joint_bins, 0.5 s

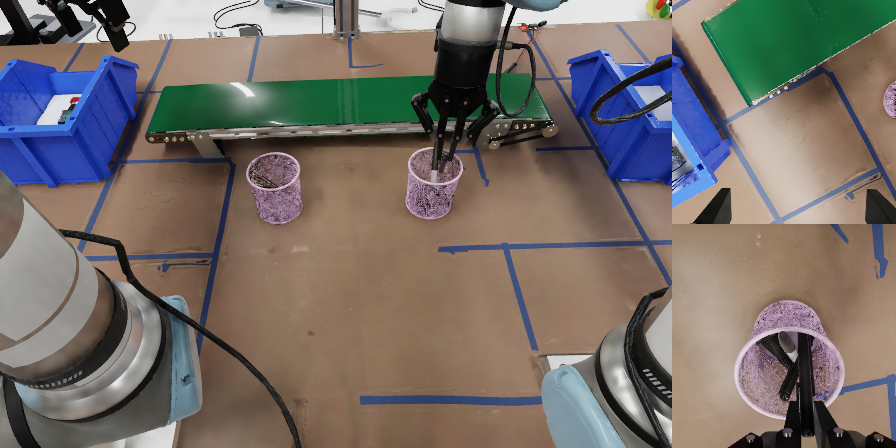R joints 100 -83 111 -106 -84 24, 403 -144 133, -26 7 -96, -25 -97 0, 12. L joints -74 -84 -104 -80 88 45, 477 360 293, 4 -3 -100, -49 -87 0, 89. Camera -123 23 614, 63 1 -78, -1 -100 -3

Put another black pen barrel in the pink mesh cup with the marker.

128 131 131 122 128 127 78 128 128 128 128 128 128 255
